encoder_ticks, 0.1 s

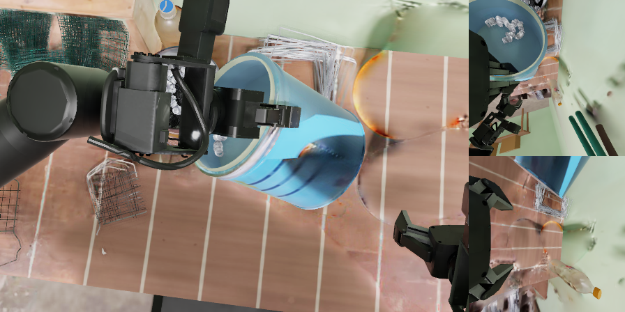R joints 36 -7 -2 -155 -3 78 4, 267 -236 184, 59 4 -81, 12 -99 3, 107. L joints -30 47 -40 -125 135 38 54, 346 10 327, 22 -69 -69, -20 -72 66, 12. Camera 165 23 984, 18 7 -98, 14 -99 -4
2456,1964,2021,282,2013,2940,2091,107,1707,2588,1591,623,3584,2478,2660,12

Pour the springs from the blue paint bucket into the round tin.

2456,1964,2021,282,2013,2940,2091,107,1716,2559,1630,624,3592,2386,2662,0
